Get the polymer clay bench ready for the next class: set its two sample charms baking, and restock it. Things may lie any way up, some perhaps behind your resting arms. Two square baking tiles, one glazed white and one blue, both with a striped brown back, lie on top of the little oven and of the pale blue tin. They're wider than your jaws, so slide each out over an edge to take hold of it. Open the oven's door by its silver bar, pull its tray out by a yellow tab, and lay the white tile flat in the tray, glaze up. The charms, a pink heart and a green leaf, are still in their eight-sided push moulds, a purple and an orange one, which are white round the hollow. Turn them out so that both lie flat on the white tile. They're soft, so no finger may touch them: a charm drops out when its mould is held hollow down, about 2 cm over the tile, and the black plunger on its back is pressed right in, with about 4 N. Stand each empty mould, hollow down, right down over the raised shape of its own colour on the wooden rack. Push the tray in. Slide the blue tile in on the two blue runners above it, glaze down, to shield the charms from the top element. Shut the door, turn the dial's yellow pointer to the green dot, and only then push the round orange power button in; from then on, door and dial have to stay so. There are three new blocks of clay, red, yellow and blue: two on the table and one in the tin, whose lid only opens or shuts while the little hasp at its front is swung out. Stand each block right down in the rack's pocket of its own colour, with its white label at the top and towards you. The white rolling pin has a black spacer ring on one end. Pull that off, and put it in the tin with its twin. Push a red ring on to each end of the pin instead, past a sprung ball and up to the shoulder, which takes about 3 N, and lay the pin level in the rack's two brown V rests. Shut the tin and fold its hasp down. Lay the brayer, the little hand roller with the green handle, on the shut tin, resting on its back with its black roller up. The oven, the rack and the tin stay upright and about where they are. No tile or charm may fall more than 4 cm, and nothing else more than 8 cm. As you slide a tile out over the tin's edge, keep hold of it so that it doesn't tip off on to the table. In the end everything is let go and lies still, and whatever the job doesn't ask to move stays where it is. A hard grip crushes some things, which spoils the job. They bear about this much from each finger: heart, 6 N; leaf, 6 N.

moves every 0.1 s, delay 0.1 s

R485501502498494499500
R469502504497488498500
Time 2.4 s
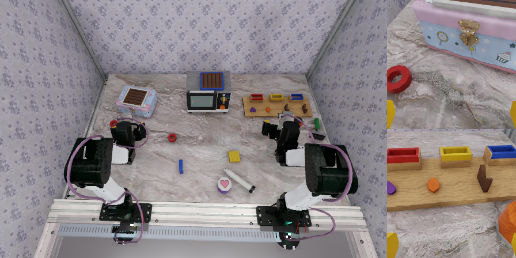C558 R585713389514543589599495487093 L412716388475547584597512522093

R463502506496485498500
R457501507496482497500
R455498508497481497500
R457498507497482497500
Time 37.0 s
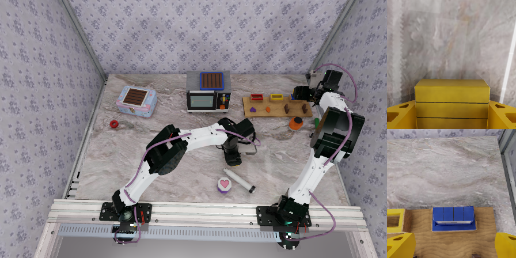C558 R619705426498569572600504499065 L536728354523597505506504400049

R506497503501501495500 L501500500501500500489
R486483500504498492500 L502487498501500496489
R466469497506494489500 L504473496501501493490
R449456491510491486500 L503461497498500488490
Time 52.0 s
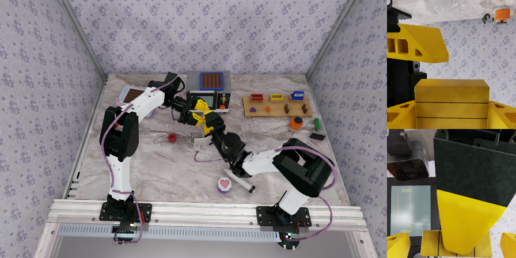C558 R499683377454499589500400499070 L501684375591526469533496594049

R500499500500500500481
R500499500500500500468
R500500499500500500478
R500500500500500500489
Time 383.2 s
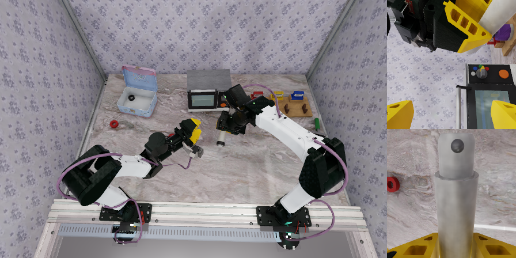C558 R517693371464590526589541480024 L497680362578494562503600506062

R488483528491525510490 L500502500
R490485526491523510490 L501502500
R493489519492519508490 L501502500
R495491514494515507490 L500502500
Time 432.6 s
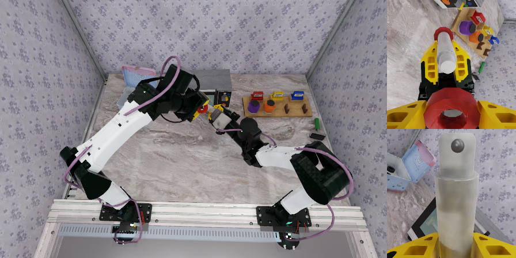C558 R507677383438501578561438550024 L496656366555574539561432541039

L497507505499499504490
L494512509499498508490
L494513509498498508490
L494521511496498510490
L493526511494497511490
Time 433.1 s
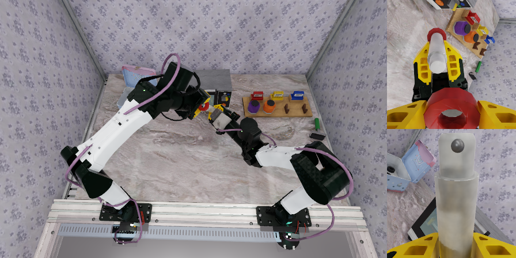C558 R507677383438501578561438550024 L497654368556573540561431539039

L492525510494497511490
L491524509494496510490
L491523509495496509490
L492522509495496508490
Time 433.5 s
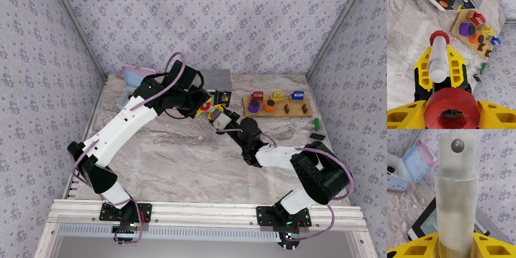C558 R507677383438502578561438550024 L498656370553575539564434540039

L494522509495496507490
L496521509495496507490
L496520508495497506490
L494518507495497506490
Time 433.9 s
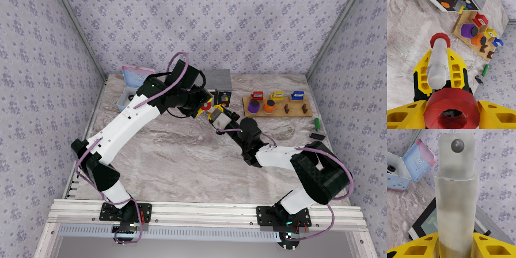C558 R507678383438502578561438550024 L500658371552576538564435541039

L493517505496497506490
L492516504496497506490
L492516503496497506490
L492517503496497506490
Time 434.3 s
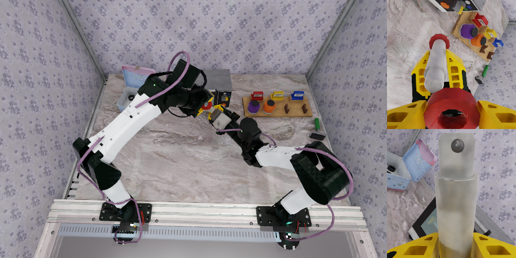C558 R507678383438502578561438550024 L500658372552576538564436541039

L492516503496497506490
L492515503496497505490
L493512502497497504490
L496507501498498503490
L498504499
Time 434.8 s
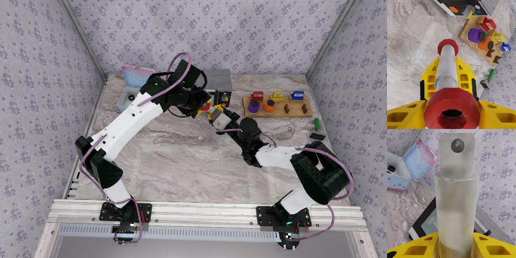C558 R507678383438502578561438550024 L498661373548580537566440544039

L499503499
hold
hold
L502500499
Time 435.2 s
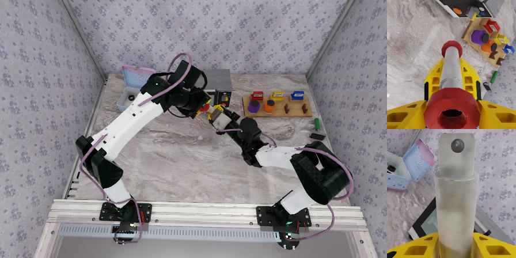C558 R507678383438502578561438550024 L497662373547580537567440545039

L503500499
L503501500
L503502500
L504503501
L504503501499501500490
L504504502
L505504502
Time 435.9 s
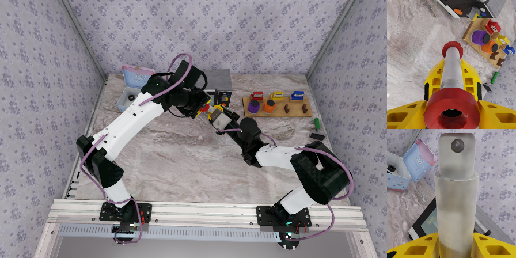C558 R507678383438502578561438550024 L498663373546581536567441546039

L505501501
L505500501
L505499501
L505499501
L505499501
L505499501
L505499501
L504499501
L503498501
L503498501
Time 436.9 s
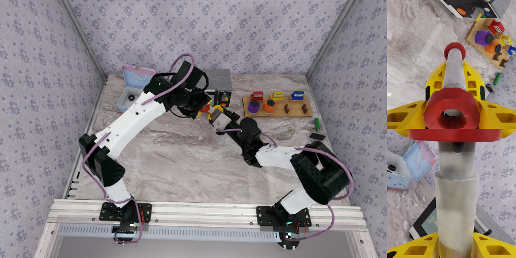C558 R507678383438503578561439550024 L498664374545582536567442546039

L503498501
L503498501
L503498501
L502498501
hold
R499497499 L503499502
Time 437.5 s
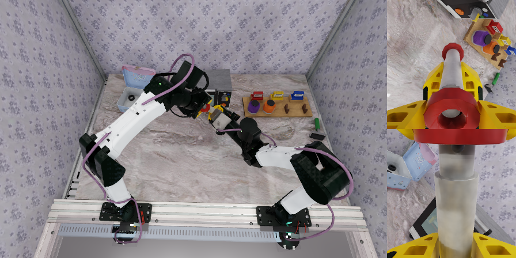C558 R507678383438503578561439550024 L498664374546581536567442546039

R498495498502499501490 L505499504501500499490
R497494498 L506501505
R497494498 L506503505
R497493497503499501490 L506504504
R496492497503498501490 L507505504
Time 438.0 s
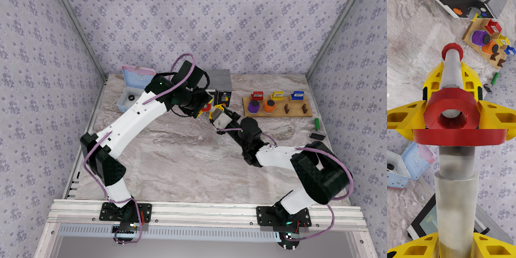C558 R508678383439503579561439550024 L499664375547581536567441546039

R495491496503498502490 L507507505
R494490495503497502490 L508508505
R493489494503497502490 L508510504
R492488493504496502490 L508512504
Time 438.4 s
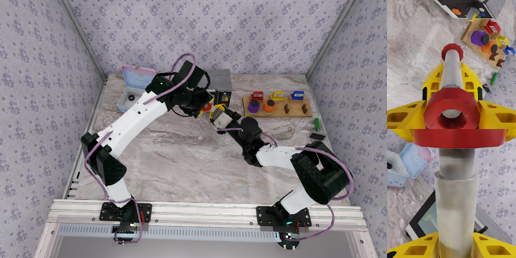C558 R508678384439502579562439549024 L500665375547580537566441545039

R491488493504496502490 L506512503500501501490
R491490494503496502490 L503511500
R491491494503496501490 L501509499
R491491494503496501490 L501509499
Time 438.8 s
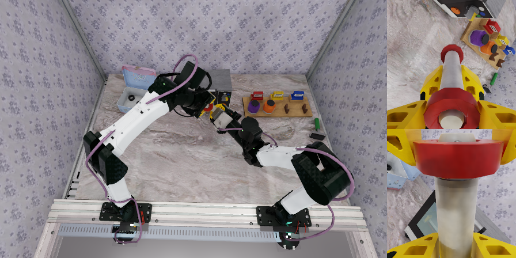C558 R508677383439502579562439549024 L501666376547580537566440545039

R491491494503496501490 L501508499
R493492495503497501490 L500507499
R493492496503497501490 L500507499
R493492496503497501490 L500507499
R493493496502497501490 L500507499
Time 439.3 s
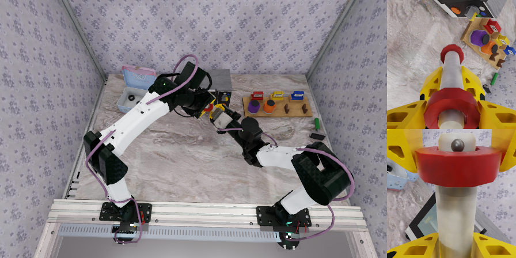C558 R508677383439502579561439550024 L501667376547580537566441545039

R494491496503497502490 L501506499
R494490496503497502490 L501504499
R494489496504498502490 L501503499
R495489497504498502490 L501503499
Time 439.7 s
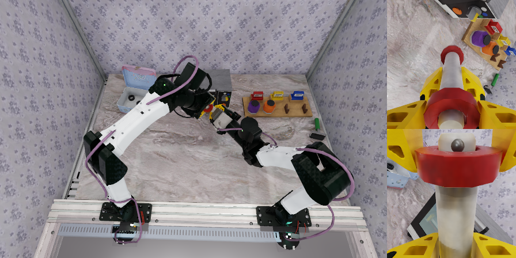C558 R508678383439503579561439550024 L501667376547580537566441545039

R495490497503498502490 L501503499
R495490497503497502490 L501503499
R495490497503497502490 L501503499
R495490497503497502490 L502503499
R496490497503497502490 L502503499
R496490498503498502490 L502503499
R496490497503498502490 L502503499
R496490498503498502490 L502503499
R496491498503498502490 L502504499
R496491498503498502490 L502504500
R496491498503498502490 L502504500
R497491498503498502490 L502504500
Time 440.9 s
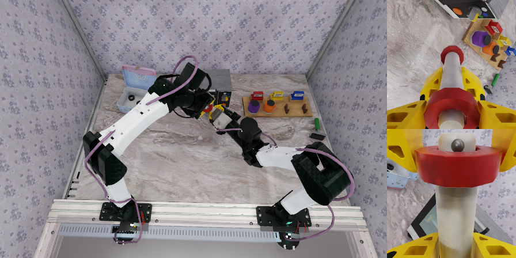C558 R508678383439503579561439550024 L501667376547580537566441545039

R496491498503498502490 L502504500
R496491498503498502490 L502504500
R497490498504497502490 L502504499498501501514
R497489498504497503490 L501504498498501501507
R498492499503498502490 L501503498498501501522
R514511513497506498490 L499499498499500501515
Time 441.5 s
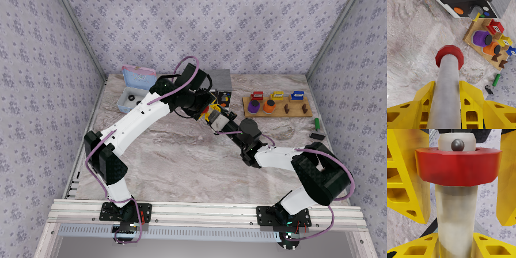C558 R501670378430492571559436550024 L501668376546581536567441545054

R520522518493509497490 L498498498499500501509
R521523519492510497490 L498498498
R519528518492509494490 L493489492501501499500
R517532516492507492490 L488480487503502498500
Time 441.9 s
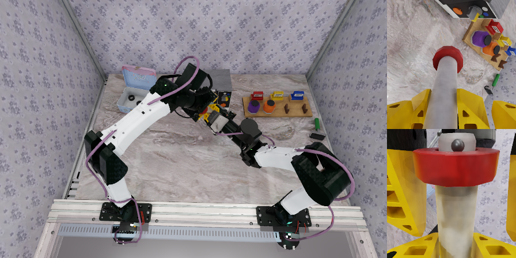C558 R501670378430492570558435550024 L501668376547581537567441545063

R528538524491508487490 L481473484505504498500
R541544535489510482490 L476465483507505497500
R551552544486513478490 L473460483509505497500
R546551540484514480490 L478467485507504497500
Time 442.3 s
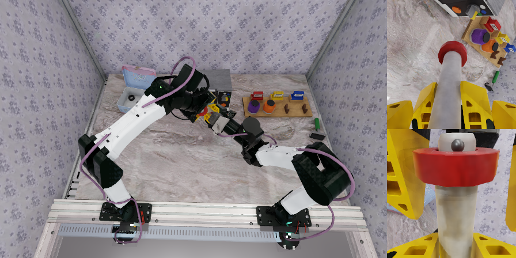C558 R504669380427492567551429548024 L498663373549578539567438540063

R547555535482513481490 L472481499507506502500
R552558533480513480490 L466494512507508507500
R547556528480513483490 L471497511505506507500
R555556532479515483490 L470498512506508509500
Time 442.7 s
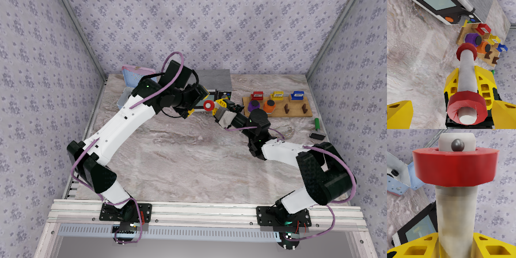C558 R512672386428500569544423547024 L490660377548576543570437533063

R544553524480513486490 L481498503504508507500
R537551520480513488490 L486498499502507505500
R546552520479514488490 L479500507503506506494
R558553523478514486490 L471502516505506508494
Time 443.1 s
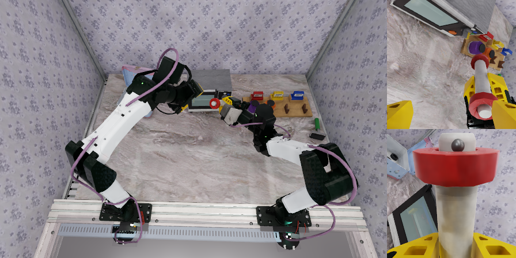C558 R517674389428507569538421548024 L486659381547576545575439524059

R556550522479515488490 L474502514504505507500
R559551521478515487490 L473503517505506508500
R547551515478513489490 L483501509503506506500
R554551513477513489490 L477502515504507507500
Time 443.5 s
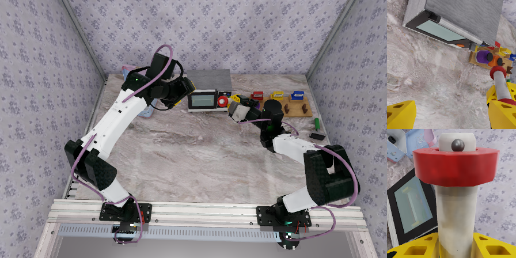C558 R525676392430512570535420548024 L480661386543577547580443520058

R564551512476514489490 L470501521506507509500
R558550510476514491490 L476499516505506507500
R559550508476513491490 L475497518507507508500
R547550505476512493490 L485492512507507505500
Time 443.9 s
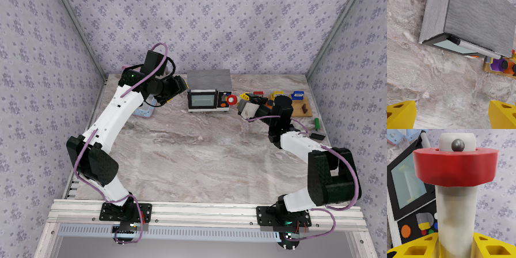C558 R536677395433518572531419549024 L471665393538579548586450514058

R554550502475513493490 L478492518508507506494
R563549501475515493490 L471493524509507508494
R556547500475514494490 L477492519507506506500
R557546499475514495490 L475491521508506507500
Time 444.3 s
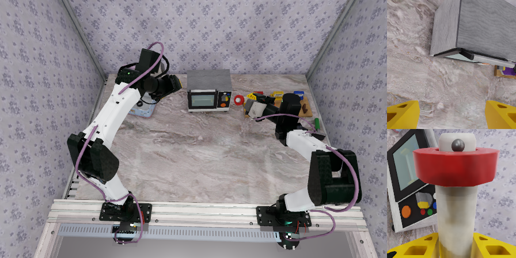C558 R546678396436522573529419550024 L464667398534580550589456510052

R546546497475513496490 L485487514508506505500
R553549499474515494490 L479487519509506506500
R562551503474519492490 L473489523510507507500
R555550502474518493490 L478489519508506506500
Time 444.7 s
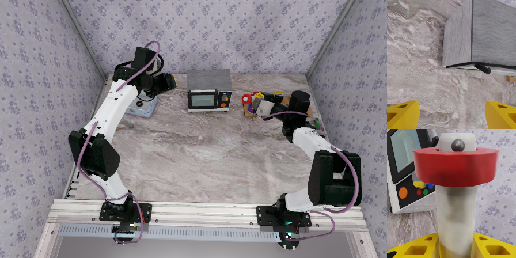C558 R555677398440527575526417550024 L458668404530579553593463503052

R557555502473519493490 L476490521508506507500
R547558498472517495490 L486486514507506504500
R542560497472517497490 L490484510506504502500
R541562497472517498490 L491484507506503501500
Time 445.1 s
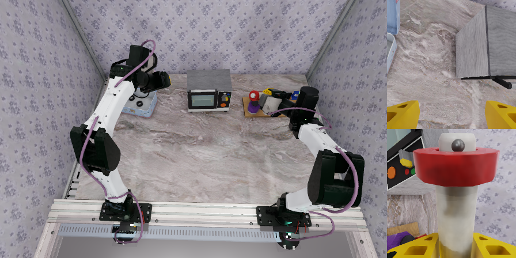C558 R559676399443529577524416549024 L454669408528579554595468498052

R538562496472517498490 L494484505505503500494
R550563503471519495490 L483487514507504503494
R548562502472519495490 L484488513506503503500
R545561500472519497490 L487488511505502502500
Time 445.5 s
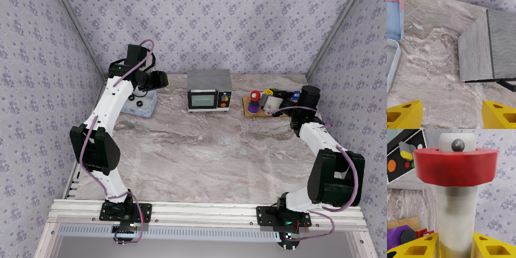C558 R562677402446532578522416550024 L451670411527578556595470495047

R538562493472517499490 L494486506504502501500
R547564499471519496490 L486485513506504503500
R547563499471518496490 L485485513506503503500
R545562498472518497490 L487487510505502502500
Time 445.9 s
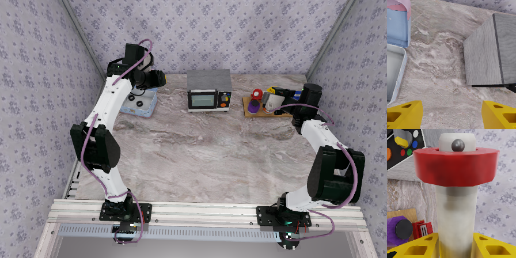C558 R565677404449534579521416550024 L449670413526578557596473493047

R539562492472517498490 L493487504504502501500
R547564496471519496490 L485488512506504503500
R546563496471518496490 L485488512506503503500
R544562495472518497490 L487488510505502502500
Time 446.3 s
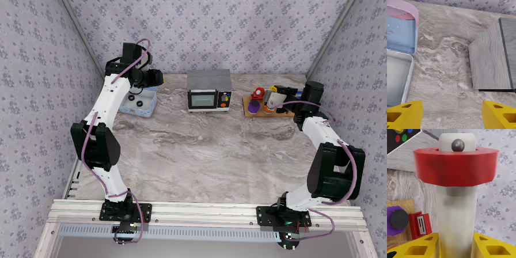C558 R568678406452537580519416551024 L446671416524578558597477491047

R539563489472517499490 L493486506504502501500
R536562487472516500490 L497484503504502500500
R535561487473516500490 L497484503504502499500
R546565495471518496490 L485488513506503503500
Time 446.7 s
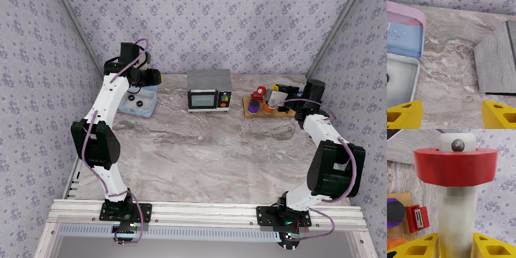C558 R572681407456541580520418553024 L445670417524577559597478489047

R551563501471518491490 L473493521507505506500
R549555506473516487490 L465500528508506510500
R534542498477511490490 L475504520505505508500
R533541494477510489490 L478504519506506508494
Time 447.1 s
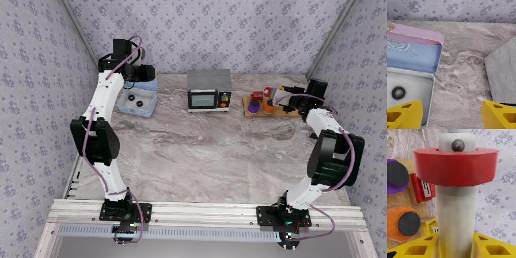C558 R582688413468552579518421559024 L436670424520575563598485486047

R536545491475509488490 L477500522507508509494
R542549494474510486490 L470498528509508511500
R544552491473510486490 L463501531509507512500
R544553486472509485490 L464504529508507512500
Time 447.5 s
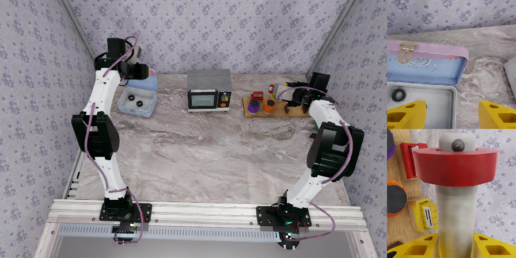C558 R592692419480561576510424564024 L426672433516573567598498479042

R542552483471508485490 L466504528508507511500
R533546479474507490490 L478500520507506508500
R536547477472506488490 L488498509503502503500
R539549475470506487490 L496497502501499500500
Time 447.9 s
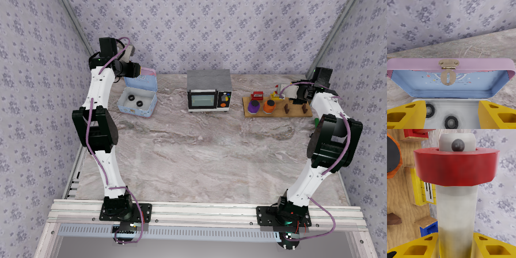C558 R599696421489569572503428570024 L419675438513571569597506476042

R537548476471506488490 L499496500500498498500
R535549472471506490490 L499498499
R530549468472505492490 L499498499
R527546469474505493490 L499498499
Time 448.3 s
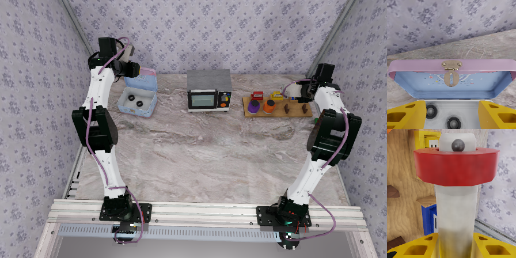C558 R608700424498576565496435576024 L419674438513571569597506476042

R524544469475505494490 L499498499
R518542469478505497490 L499498499
R512541469480505500490 L499498499
R509541469481506501490 L499498499
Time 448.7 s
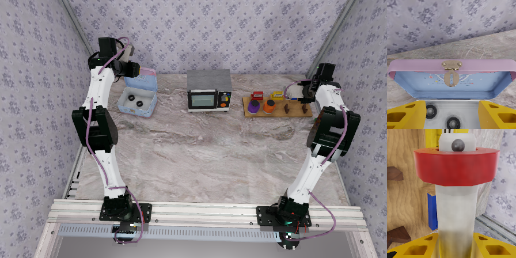C558 R612704425502579561493439579024 L419674438513571570597505476042

R508542470482506502490
R507544470482506503490
R507545471483506503490
R507543470483506503490
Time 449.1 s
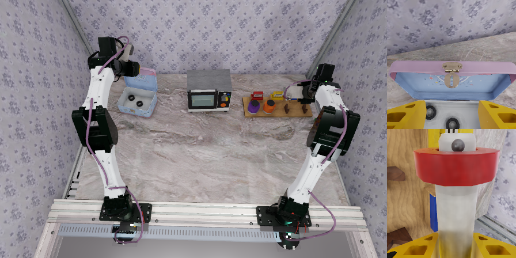C558 R612705425502579561493439579024 L419674439513570570597505477042

R506542470483506503490
R506540469482506503490
R506539469482506503490 L501501499
R506539469482506503490 L501501499
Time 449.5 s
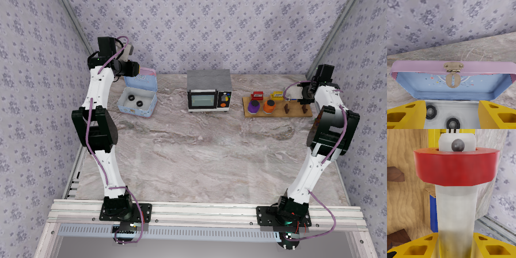C558 R612706425502579561493439579024 L418674439513570570597505477042

R506539469482506503490
R505536470483506503490 L501502499
R503528473485505503490 L501503499
R499518478488503503490 L501502500
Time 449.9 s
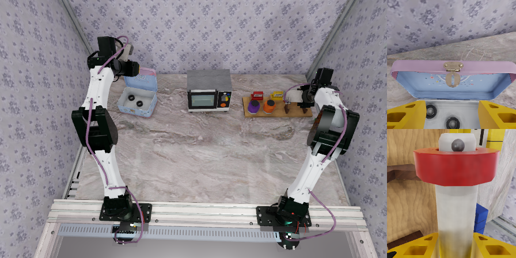C558 R614713421503584555497445584024 L418673438513571570597504477042

R497510484492502502490 L501502500
R496506488494501502490
R496504492496500502490
R497501495
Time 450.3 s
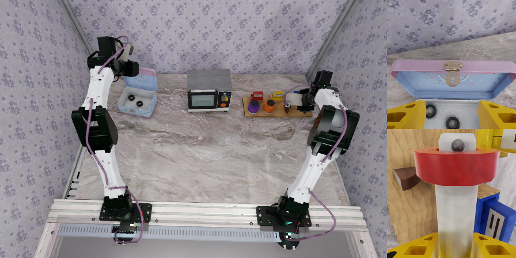C558 R614716417503587549499451587024 L418673438513571570597504477042

R498499498
R499498500
R499497501
R499497501
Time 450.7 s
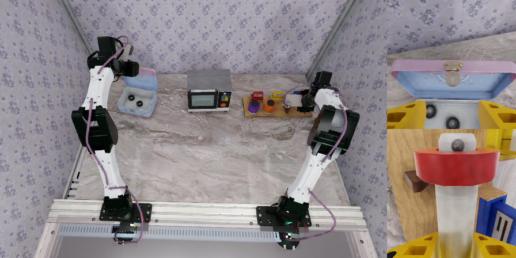C558 R614716417502588548500452588024 L418674438513571570597504477042

R499497501
R499497501
R499497501
R499497501
R499497501
R499497501
R498499504502498501490
R497501507504496503490
R500505506504497502490
R502508506503498500490
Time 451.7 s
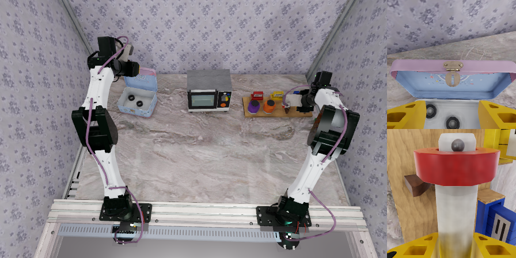C558 R613716417499587549500451587024 L418674438513571570597504477042

R505510505502500498490
R504507507502500498490
R503509505
R503512504501500498490
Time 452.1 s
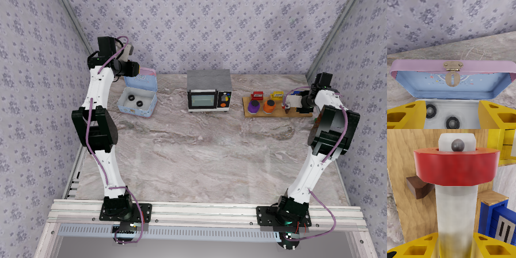C558 R613718417499587550500450587024 L418674438513571570597504477042

R502514502500500499490
R503512503
R503509504
R503508505
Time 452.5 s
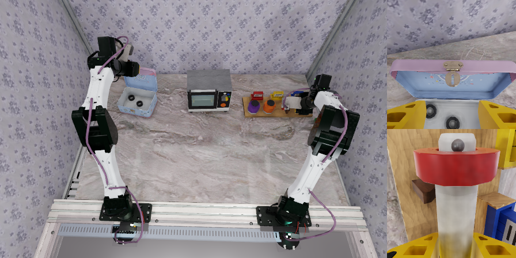C558 R613720416499587549500451587024 L418674438513571570597504477042

R503508505
R503507505
R503507505
R503507504
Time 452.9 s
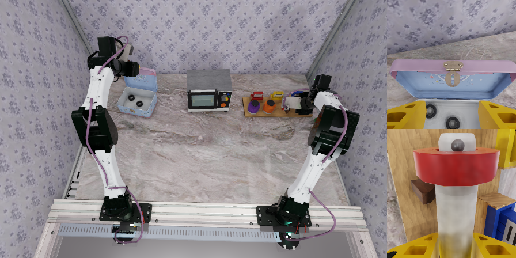C558 R613720417499587550500450587024 L418674438513571570597504477042

R502507502
R502503501
hold
hold
